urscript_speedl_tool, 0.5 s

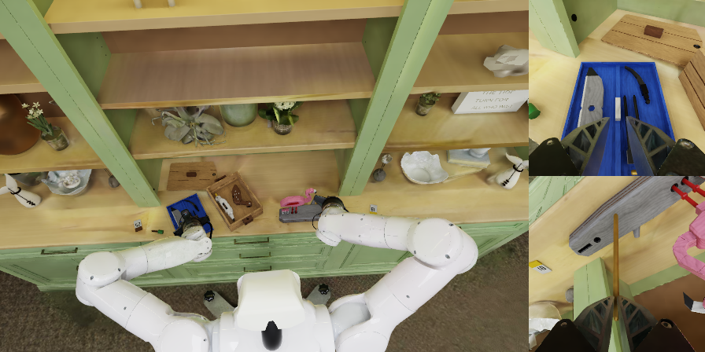R 240 1078 582, 17 72 68, -87 -21 44, 6. L -342 1207 558, -34 70 63, 88 0 47, 18. Camera 1265, -2 84 54, 100 2 0

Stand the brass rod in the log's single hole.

speedl(in_tool([-0.024, -0.019, 0.026, -0.08, -0.27, -0.32]), a=5) # right
rq_move(255) # right
speedl(in_tool([0.000, 0.000, 0.000, 0.00, 0.00, 0.00]), a=5) # left
rq_move(200) # left
